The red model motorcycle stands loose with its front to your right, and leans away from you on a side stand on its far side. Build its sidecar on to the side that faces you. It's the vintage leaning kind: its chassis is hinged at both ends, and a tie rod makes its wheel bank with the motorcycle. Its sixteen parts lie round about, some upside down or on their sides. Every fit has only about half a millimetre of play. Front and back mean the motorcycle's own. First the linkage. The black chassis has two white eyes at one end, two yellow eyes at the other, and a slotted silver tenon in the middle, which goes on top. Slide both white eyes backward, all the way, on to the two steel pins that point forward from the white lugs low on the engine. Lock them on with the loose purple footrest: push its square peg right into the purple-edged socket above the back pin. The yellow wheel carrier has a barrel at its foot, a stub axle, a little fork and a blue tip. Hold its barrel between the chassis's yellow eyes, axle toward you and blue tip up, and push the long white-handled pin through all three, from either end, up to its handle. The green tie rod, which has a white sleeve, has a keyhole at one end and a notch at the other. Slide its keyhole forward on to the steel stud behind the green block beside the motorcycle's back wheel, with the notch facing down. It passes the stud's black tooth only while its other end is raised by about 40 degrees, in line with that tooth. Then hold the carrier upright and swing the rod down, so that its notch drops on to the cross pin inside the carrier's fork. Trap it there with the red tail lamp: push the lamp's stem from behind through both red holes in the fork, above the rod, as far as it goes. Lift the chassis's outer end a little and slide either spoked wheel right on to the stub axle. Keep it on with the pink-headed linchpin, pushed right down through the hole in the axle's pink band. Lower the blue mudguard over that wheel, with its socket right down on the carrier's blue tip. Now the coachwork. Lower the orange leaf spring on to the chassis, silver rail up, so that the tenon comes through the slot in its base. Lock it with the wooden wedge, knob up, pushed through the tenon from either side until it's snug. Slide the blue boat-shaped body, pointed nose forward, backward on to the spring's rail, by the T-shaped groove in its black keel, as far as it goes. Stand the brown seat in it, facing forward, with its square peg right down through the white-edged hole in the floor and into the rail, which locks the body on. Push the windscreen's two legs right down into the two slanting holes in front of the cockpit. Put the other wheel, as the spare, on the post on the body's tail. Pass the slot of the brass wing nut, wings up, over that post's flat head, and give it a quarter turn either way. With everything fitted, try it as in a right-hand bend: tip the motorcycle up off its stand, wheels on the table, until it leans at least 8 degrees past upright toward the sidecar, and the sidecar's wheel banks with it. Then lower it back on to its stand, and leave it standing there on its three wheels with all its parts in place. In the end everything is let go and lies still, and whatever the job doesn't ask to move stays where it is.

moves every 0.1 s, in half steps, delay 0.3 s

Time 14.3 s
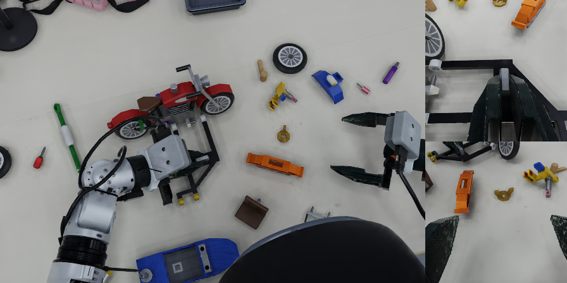C570 R553662307411537528530500595082e592635248 L501670301580550534533511406008e461640240

L497502497
L497500497
L497500497
L497502497
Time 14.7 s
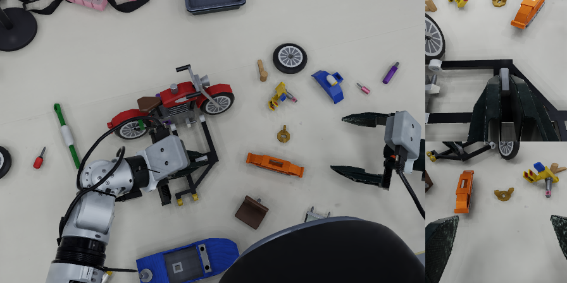C570 R553662307411537528530500595082e592635248 L500670301580549534533511406008e460639240

L497500497
L497500497
L494502498
L495502496
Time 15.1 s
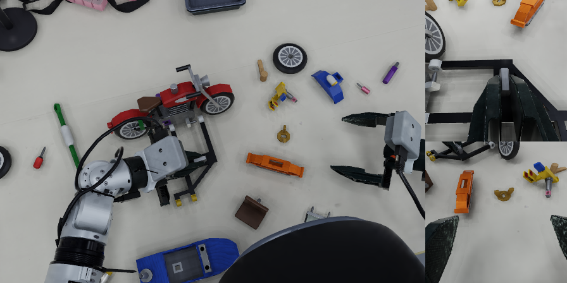C570 R553662307411537528530500595082e592635248 L500670301580549534533511406008e460639240

L492502498
L492500498
L492500498
L494500498
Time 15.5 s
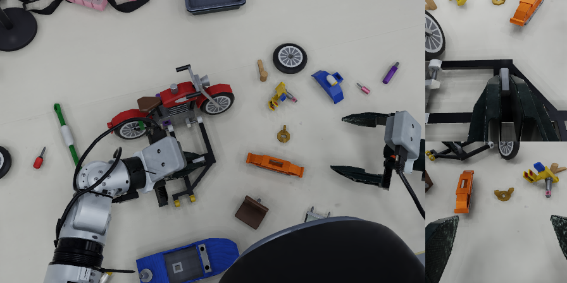C570 R553662307411537528530500595082e592635248 L499670301580549534533511406008e460639239

L496500499
hold
hold
hold
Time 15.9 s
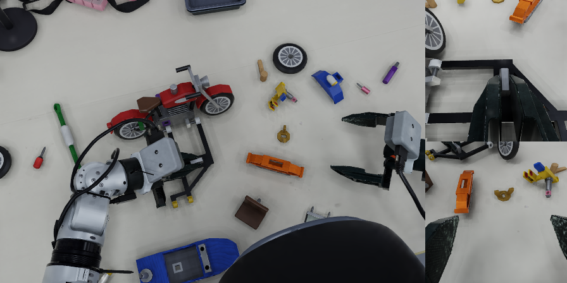C570 R553662307411537528530500595082e592635248 L498670300580549534533511406008e460639239

L494500498
L490500497
L487500494
L485500493
L490500497
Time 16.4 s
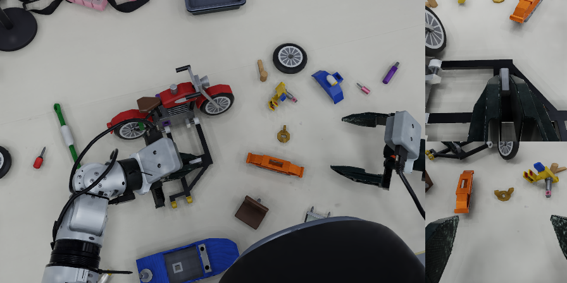C570 R553662307411537528530500595082e592635248 L498670300580549534533511406008e459639239

L496498499
hold
hold
hold
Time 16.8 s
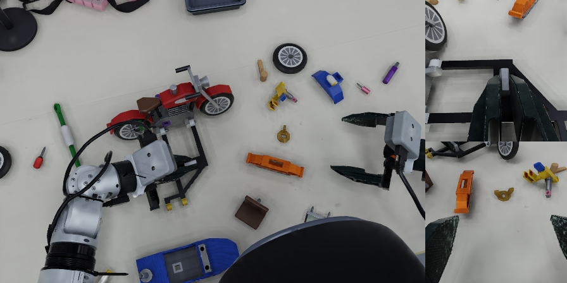C570 R553662307411537528530500595082e592635248 L496670299580549534533511406008e459639238

L498500499500500500514
L499500502500500500511
L500500500500502500508
hold
hold
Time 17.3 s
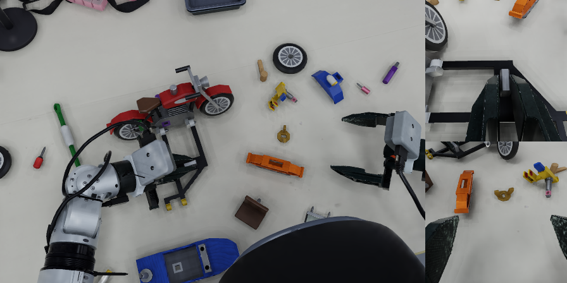C570 R553662307411537528530500595082e592635248 L495670299580549534533511406014e459639238

hold
hold
hold
hold
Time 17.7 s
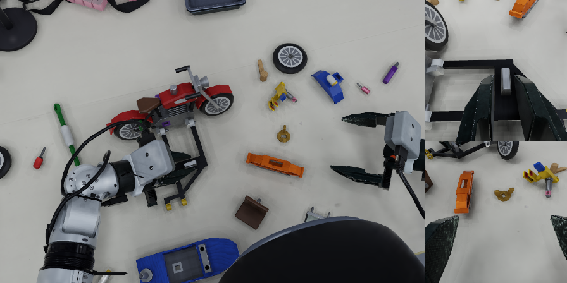C570 R553662307411537528530500595082e592635248 L495670299581549534533511406018e458638238

hold
R502498501504494487460 L476486491
R503496503510486474460 L451472481
R501498502507488475460 L457474483
R503500505507488475476 L483484493
R506500508509486469489 L499494498
R512500514513480462500 L496498499
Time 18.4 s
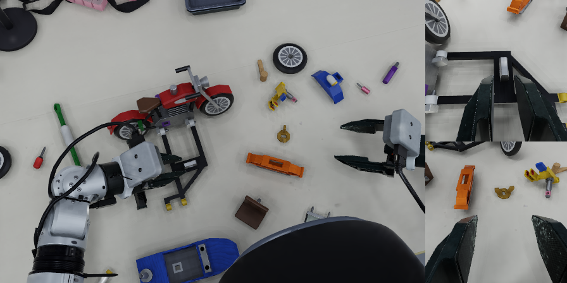C570 R553661307413543525525495597042e593633249 L491667297580550533532510406018e457637237

R514500515512480462500
R520502518512480462500 L496500499
R521502521512482460500
R524504524512482460500
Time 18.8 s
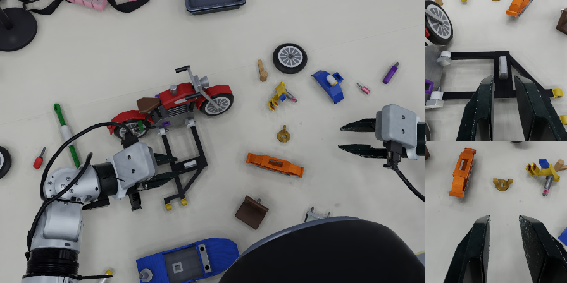C570 R555661308420557520514485598025e595630252 L490666297581549533532511406018e456637236

R528506525512482460500
R531506528512482462500
R533506531512482460500
R534508533512480460500
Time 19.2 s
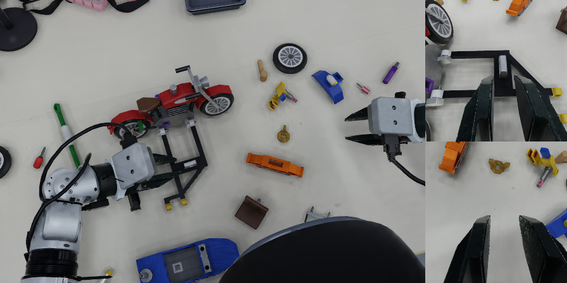C570 R558660312433573516497476597025e596626258 L490666297581549533532511406018e456637236

R536508534512480460500
R538510534512482460500
R540510533511482457500
R540510535513482458500e491476531
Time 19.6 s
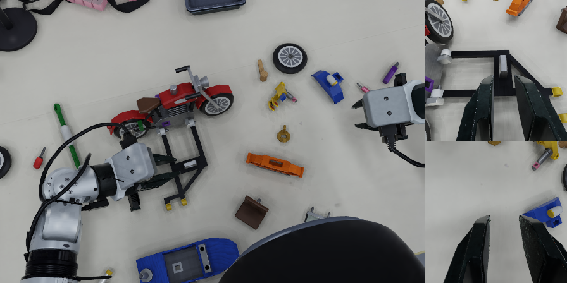C570 R562661318449585515479471593025e595622265 L490666297581549533532511406018e456637236

R542508535513482458500
R540512533512482460500
R538510534512482460500
R537510536512482460500
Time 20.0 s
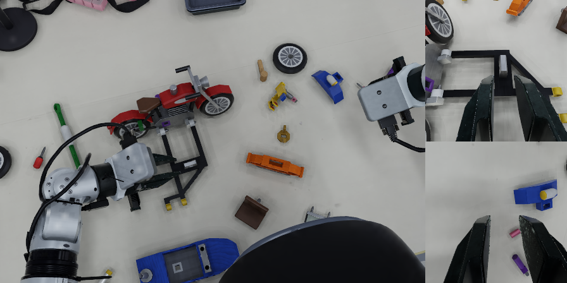C570 R567662324468593517461471587025e593619270 L490666297581549533532511406018e456637236

R537510536512482460500
R536510534513482458500
R536510532513482458500
R532508533515482458500
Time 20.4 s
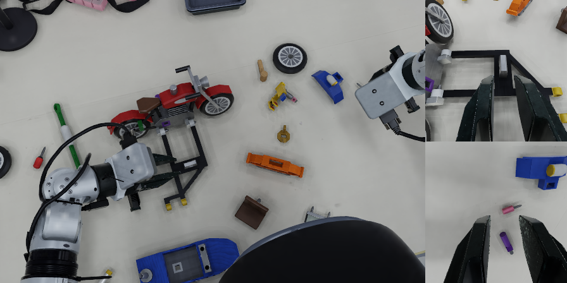C570 R573663330487597522445475580025e590617275 L490666297581549533532511406018e456637236

R531508530514482460500
R521504521511488472500
R517502520509488476500
R515500521509488476500
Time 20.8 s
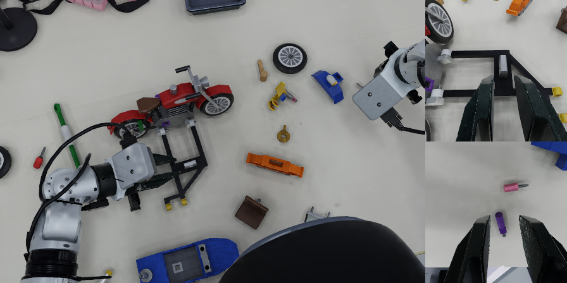C570 R578666335507596528431484571025e588617278 L490666297581549533532511406018e456637236

R513500520512488474500
R515502519509490476500
R513502519511490478500
R513504519510490480500
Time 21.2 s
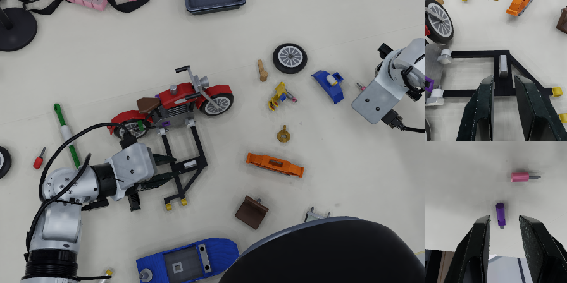C570 R581667337519592534424492564025e586617279 L490666297581549533532511406018e456637236

R514500517509494484500
R507498512505496489500
R503494509504500495500
R503492509
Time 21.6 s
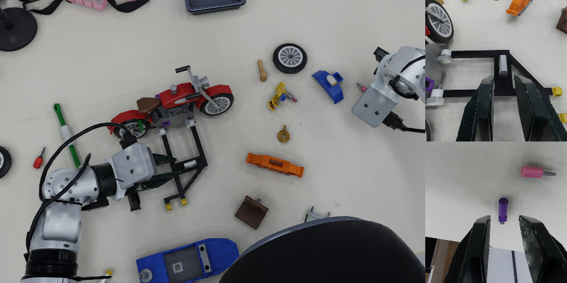C570 R583669339527588539420499559025e586618279 L490666297581549533532511406018e456637236

R503492509
R504492507
R502494507
R501496504
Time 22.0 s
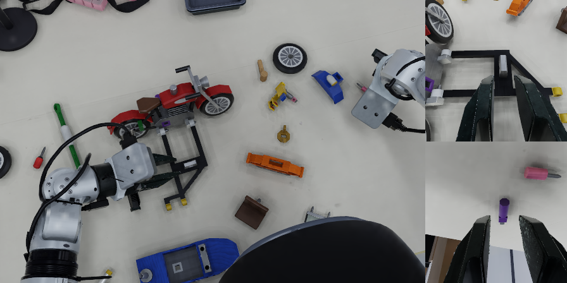C570 R583669340529587540419501558025e585618279 L490666297581549533532511406018e456637236

R499496502
hold
hold
hold
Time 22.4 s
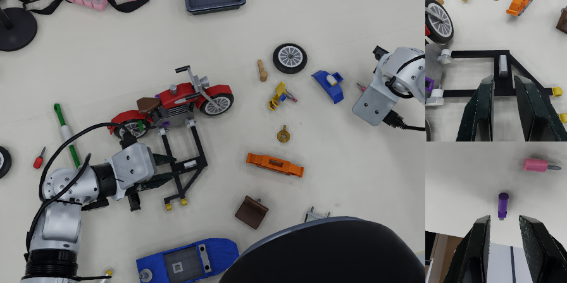C570 R583669341530586541419500559025e585618280 L490666297581549533532511406018e456637236

hold
R505510504
R508518509
R509524511
R507516506
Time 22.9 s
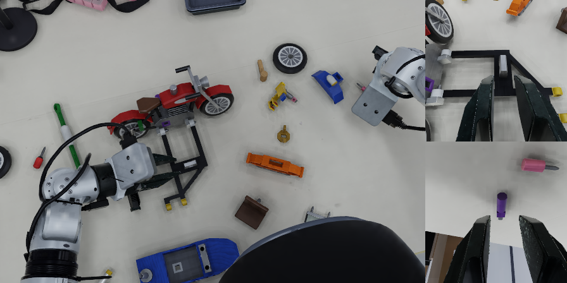C570 R583669341530586541419500559025e585618280 L490666297581549533532511406018e456637236

R507514504
R505512506
R504516507
R504516507
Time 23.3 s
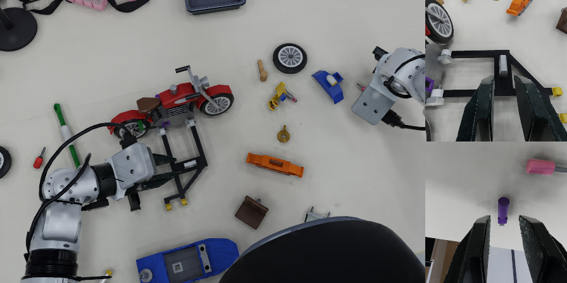C570 R584672342530586541420500559025e583619281 L490666297581549533532511406018e456637236

R507518506
R505512504
R504506499
hold
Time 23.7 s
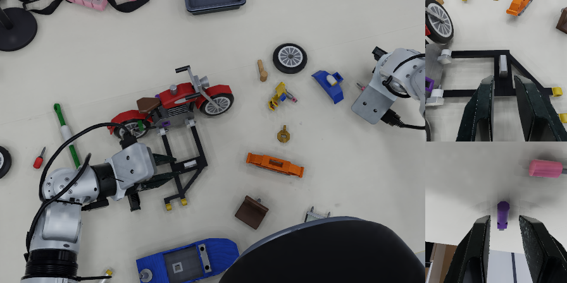C570 R585674344529586541420499559025e581620282 L490666297581549533532511406018e456637236

hold
hold
R498502499501500498474
R498502499501500498474
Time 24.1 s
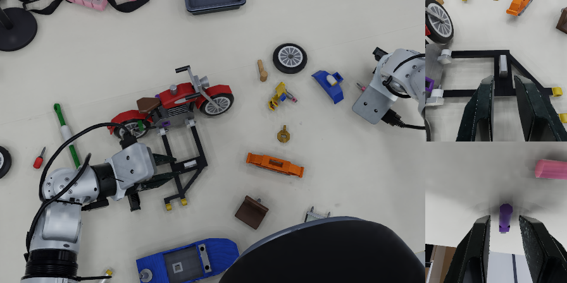C570 R586675344530586541420500559025e581620282 L490666297581549533532511406018e456637236

R500502500500500500488
R500502500500500500491
R500502500498500499491
R498500499498500499491
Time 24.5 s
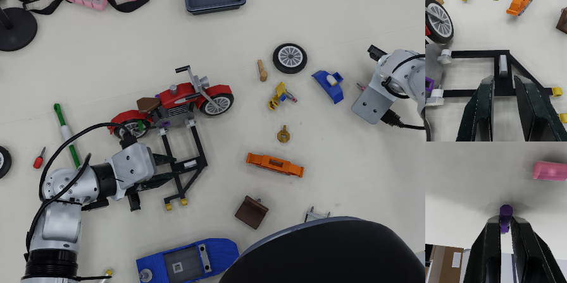C570 R586675344530586541419500559009e581620282 L490666297581549533532511406018e456637236

hold
hold
hold
hold
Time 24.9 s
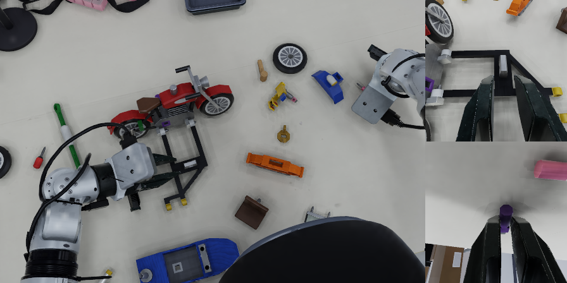C570 R586675344530586541420500559009e580620283 L490666297581549533532511406018e456637236

R498480499 L479494506505488491500
R500460500 L459488513511476483500
R475446493501494502491 L437490521513470477500
R457440485501488504491 L427494528515472477500
R448452484500486506491 L439498523511478483500
R443462483498482506491 L460502521510482486500
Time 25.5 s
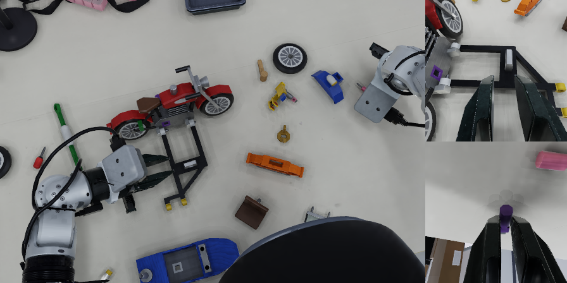C570 R586671343531586540419502559009e582619282 L485665298580543541541511409018e456637234

R432474477496476505491 L479506523508482488500
R428476474495474503491 L486506525508484486500
R429478472497476503491 L491504516507490492500
R425480471497478503491 L494500507503496497500
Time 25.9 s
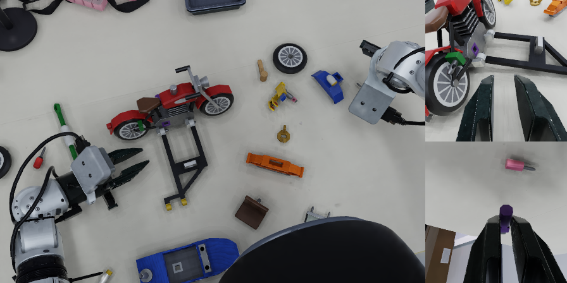C570 R577664340526587541413503550009e585616280 L476666302578531555554512417018e457638236

R421482470496478505491 L499500502
R421484470496480505491 L503498503
R421486470496480505491
R421490470497480503491 L504498501
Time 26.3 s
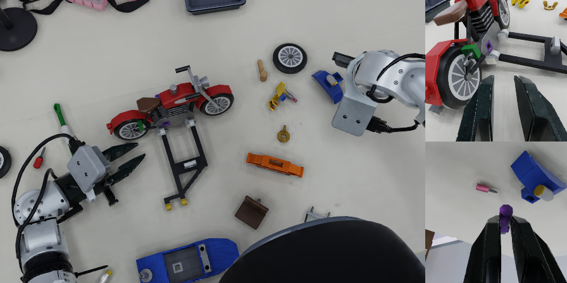C570 R565662334520589542407504535009e585617280 L474666304575526560560511421018e459639238

R422492468497480503491 L504498501
R424492469495482503491e475494520 L504498501
R424494469495482503491e473490521
R426500467493484502491
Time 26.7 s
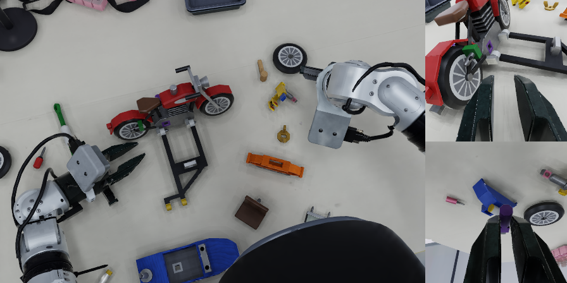C570 R551660329513590541403504522009e582619282 L474666304575526561560511421018e459639239

R425504463493484502491
R428500468495484503491
R428498470495482503491e460490521
R427498472495482503491e458484523
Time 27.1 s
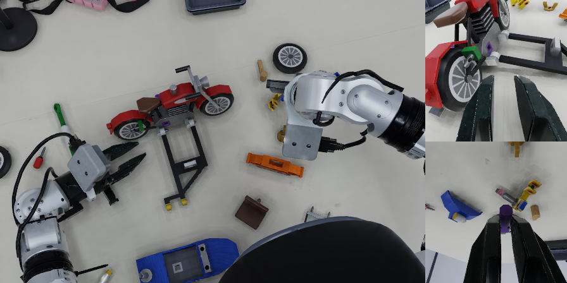C570 R537659324508591540401504510009e576618286 L475666305576526560559511420018e459639239

R426504467495482503491
R423510464493482502491
R425508471493484502491
R426504476496482501491e443480514
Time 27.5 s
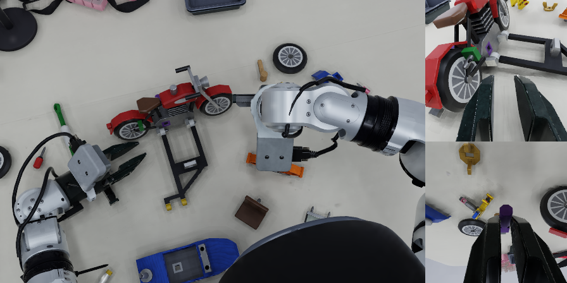C570 R524659319502592539400503498009e568618289 L475666305576526560559511420018e459639239

R428506476496480501491e444474512
R426510474493480502491
R428518470489480501491
R455508484494488500491
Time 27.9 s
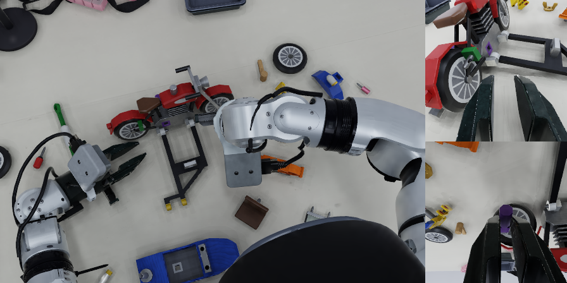C570 R510660313497593536401503484009e558617291 L475666305576526560559511420018e459639239

R461508490498490501491
R459508492497492503491e465484498
R453508490497492503491e459482496
R464508493498496501491
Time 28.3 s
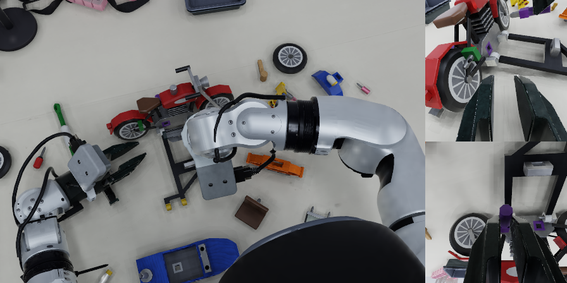C570 R500662309493595532404502473009e549615292 L475666305576526560559511420018e459639239

R471508493497498503491
R476506497
R480506502
R480506502
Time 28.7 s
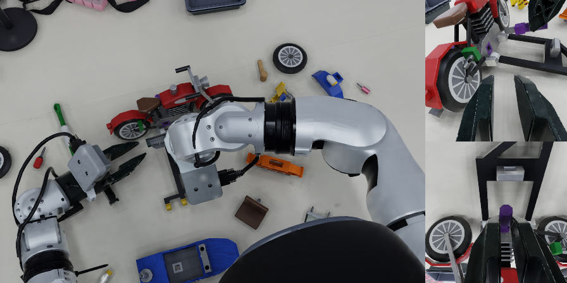C570 R493664307491595530405501468009e543614291 L475666305576526560559511420018e459639239

R480504502
R482504505
R484504506
R486500504
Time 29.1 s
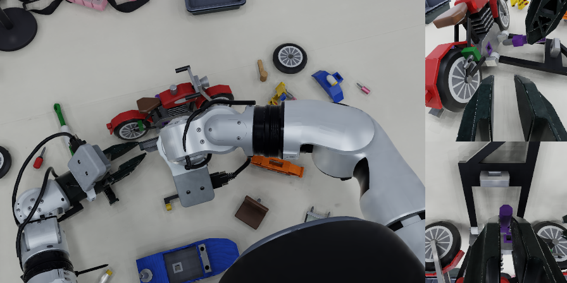C570 R490666306491595529405500468009e540614290 L475666305576526560559511420018e459639239

R490496505
R493494504
R493494502
R493494502
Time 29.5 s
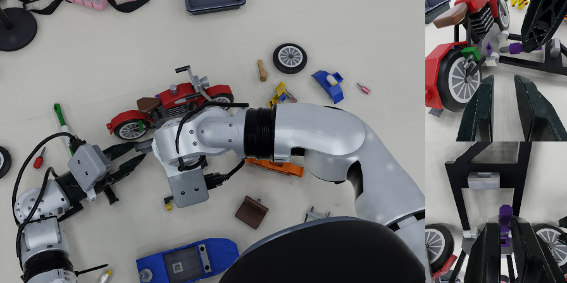C570 R489668306491595529405500468009e538615289 L475666305576526560559511420018e459639239

R493494502
R495496503
hold
hold
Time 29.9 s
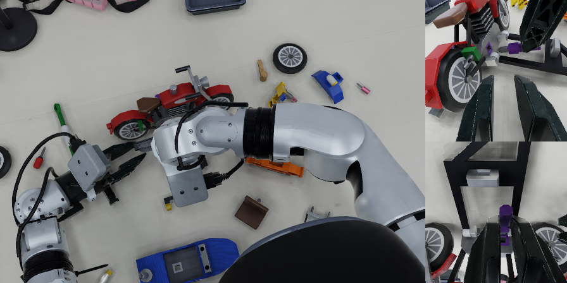C570 R488668306490595529405500468009e538614289 L475666305576526560559511420018e459639239

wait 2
R498498506
R497496510502500499491
R497496510
R498500506
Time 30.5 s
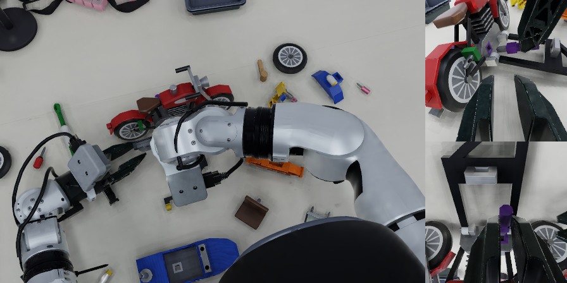C570 R488667307490595530405500468009e538614289 L475666305576526560559511420018e459639239

R501502504
R501502504
R501502502
R501504502
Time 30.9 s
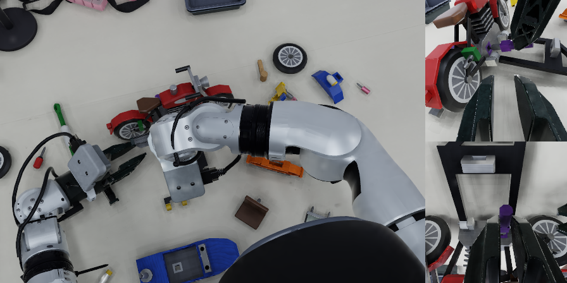C570 R487667308490595531405500468009e537613289 L475666305576526560559511420018e459639239

hold
R501502502
R501502502
R501502502
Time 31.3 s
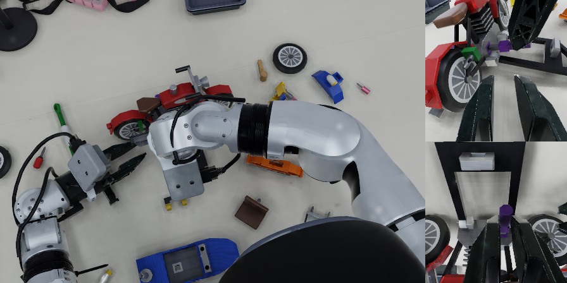C570 R487667309490595531405500468009e536613289 L475666305576526560559511420018e459639239

R501504502
R501504504
R503504505
R500504506
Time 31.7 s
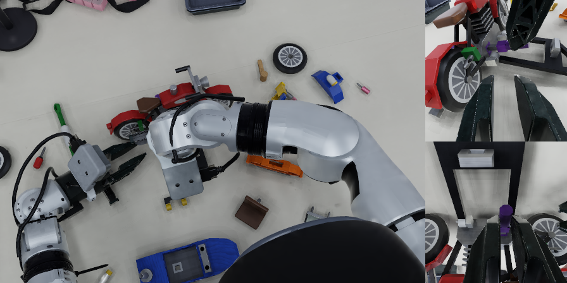C570 R487667309490595531405500468009e536613289 L475666305576526560559511420018e459639239

R501502504
hold
hold
hold
